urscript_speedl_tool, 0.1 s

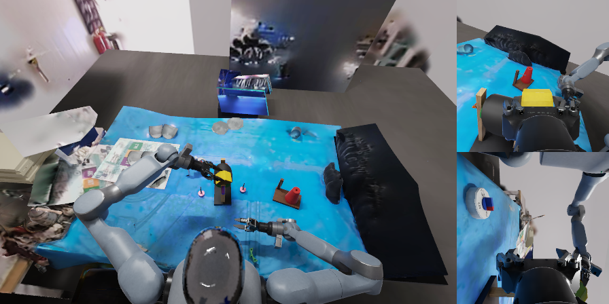R 65 1071 375, -99 0 15, 0 -100 0, 88. L -4 915 565, 87 49 -6, 9 -29 -95, 72. Camera 1242, 2 79 62, 100 -3 0

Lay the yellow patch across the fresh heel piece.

speedl(in_tool([0.000, 0.000, 0.000, 0.00, 0.00, 0.00]), a=5) # right
rq_move(37) # right
speedl(in_tool([0.001, -0.066, 0.019, 0.13, -0.17, 0.38]), a=5) # left
rq_move(108) # left
